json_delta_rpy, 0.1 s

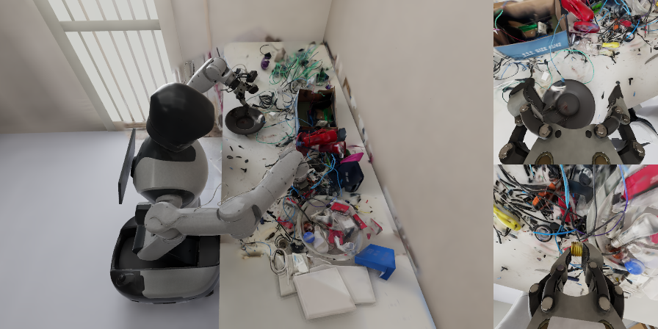R 553 -39 128, 31 12 -94, 44 -90 3, 18. L 355 445 241, 74 -31 -59, -39 -92 -2, 121. Camera 270 -693 1184, 3 61 -80, 100 -4 0

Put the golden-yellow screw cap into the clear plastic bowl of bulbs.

{"right": {"position": {"x": 10.9, "y": -9.6, "z": -1.0}, "rotation": {"roll": 0.1, "pitch": -0.1, "yaw": -3.2}, "grip": 0.00}}
